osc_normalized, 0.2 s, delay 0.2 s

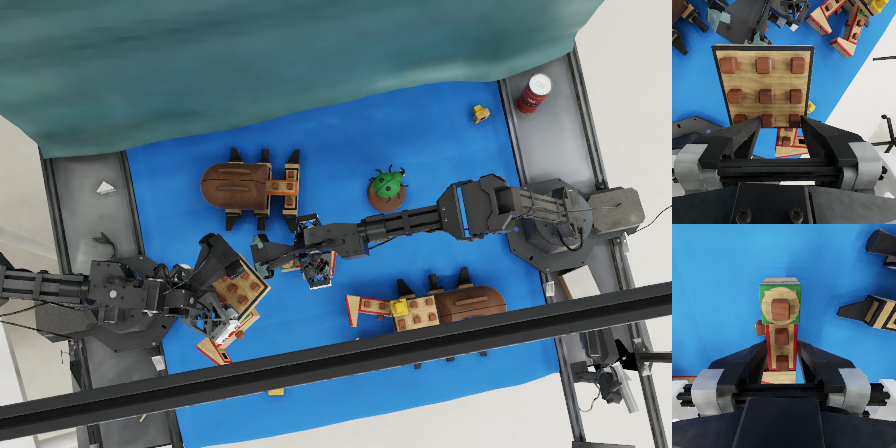R 23 60 47, 1 1 -100, 100 1 1, 31. L -70 232 271, -6 -35 -94, -81 -53 25, 45. Camera -193 47 1399, 20 -3 -98, -18 -98 0

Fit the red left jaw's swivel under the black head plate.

[-0.002, 0.000, -0.017, -0.009, 0.004, 0.001, 1.00, 0.002, 0.000, 0.000, 0.000, 0.000, 0.000, 1.00]
